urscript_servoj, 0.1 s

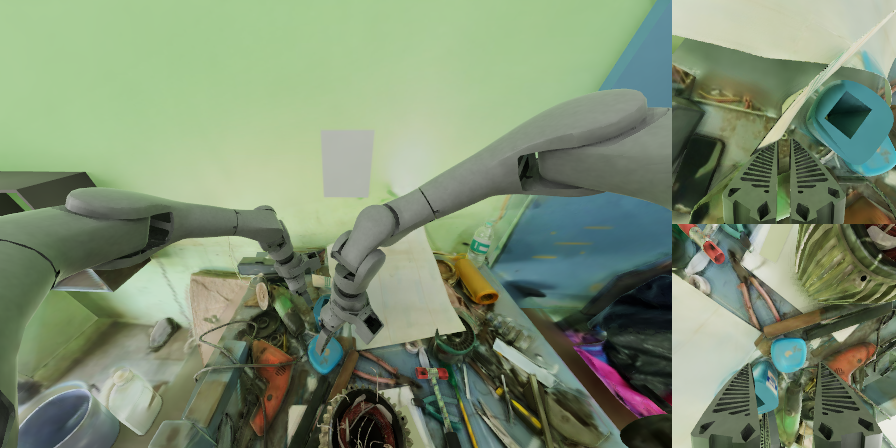R joints 58 -19 -125 -115 -35 29 41, 392 35 132, 14 14 -98, -71 70 0, 111. L joints -37 37 113 -81 -63 47 -27, 572 139 54, 10 -22 -97, -90 -44 1, 20. Base. Camera 53 25 702, 86 1 -51, 1 -100 -1
servoj([1.0148, -0.3357, -2.1896, -2.0016, -0.6098, 0.5074, 0.7184]) # right
rq_move(19) # right
servoj([-0.6475, 0.6538, 1.9753, -1.4189, -1.0990, 0.8136, -0.4684]) # left
rq_move(212) # left
set_base([0.000, 0.000, 0.0000])

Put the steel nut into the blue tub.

rq_move(17) # right
servoj([-0.6101, 0.6200, 1.9747, -1.3676, -1.0913, 0.7888, -0.4653]) # left
rq_move(209) # left
set_base([0.000, 0.000, -0.0004])
